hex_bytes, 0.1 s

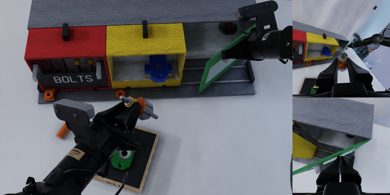R 237 611 480, -18 79 58, 95 -1 30, 0. L -27 517 264, 54 19 82, 79 -46 -41, 20. Camera 755, 0 88 48, 100 0 0

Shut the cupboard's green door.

85B7D98497AF7FD86FFFF800800800800800800E5F
